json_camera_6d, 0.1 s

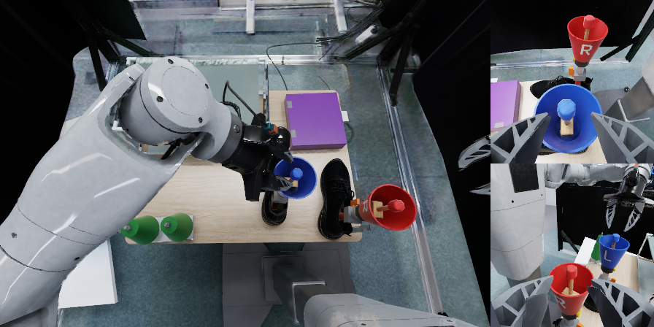R 381 23 380, -87 46 20, -39 -87 29, 41. L 80 15 427, 70 32 65, -11 93 -34, 41. Camera 792, 0 -32 -95
{"right": {"position": [0.381, 0.023, 0.380], "rotation": [-0.310, -0.175, -0.934, -0.390, -0.873, 0.293], "gripper": 0.041}, "left": {"position": [0.080, 0.015, 0.427], "rotation": [0.711, -0.170, -0.682, -0.105, 0.934, -0.343], "gripper": 0.041}}

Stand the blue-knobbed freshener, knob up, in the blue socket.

{"right": {"position": [0.381, 0.023, 0.380], "rotation": [-0.310, -0.175, -0.934, -0.389, -0.874, 0.293], "gripper": 0.043}, "left": {"position": [0.050, 0.001, 0.408], "rotation": [0.711, -0.169, -0.683, -0.096, 0.938, -0.332], "gripper": 0.042}}
